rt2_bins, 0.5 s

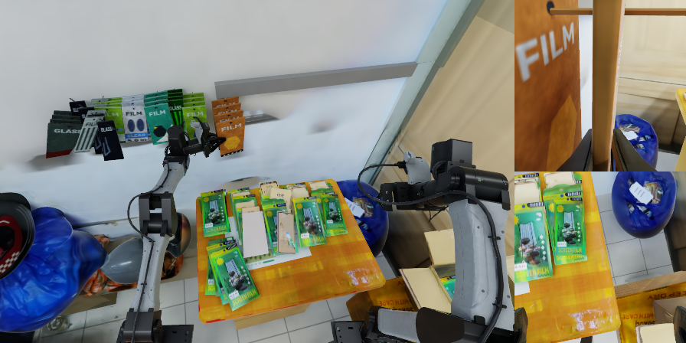R 275 -359 312, 47 -1 -88, 0 -100 1, 98. L 670 150 163, 40 -92 -1, -92 -40 2, 13. Camera -84 39 869, 63 -3 -77, -2 -100 2

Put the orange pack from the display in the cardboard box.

0 128 128 128 128 128 128 0 127 124 128 128 128 126 255
